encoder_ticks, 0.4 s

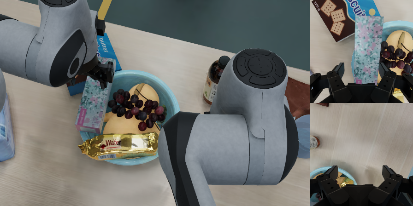R joints 12 -17 9 -141 3 124 44, 409 -86 262, 0 0 -100, -94 -35 0, 85. L joints 16 -1 -15 -138 0 137 -57, 486 262 172, 0 0 -100, 24 -97 0, 67. Camera 122 -48 1037, 39 14 -91, 35 -94 0
2189,1854,2152,449,2083,3455,2550,85,2224,2036,1881,478,2045,3604,1396,67

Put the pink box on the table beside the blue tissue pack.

2189,1854,2152,449,2083,3455,2550,85,2218,2060,1875,497,2055,3609,1401,85
